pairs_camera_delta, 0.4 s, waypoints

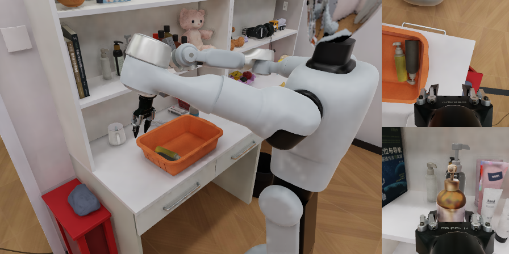R -245 -280 1254, -78 3 63, 56 -44 71, 59. L -199 26 1057, -23 82 52, -55 33 -77, 55. Camera 835, 0 -85 -53

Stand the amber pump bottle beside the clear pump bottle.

R: position x=-10 y=+0 z=+9 rotation rx=+0.0 ry=+0.8 rz=+0.5 grip=-23 | L: position x=+1 y=+22 z=-4 rotation rx=-3.2 ry=+0.9 rz=-3.1 grip=-2
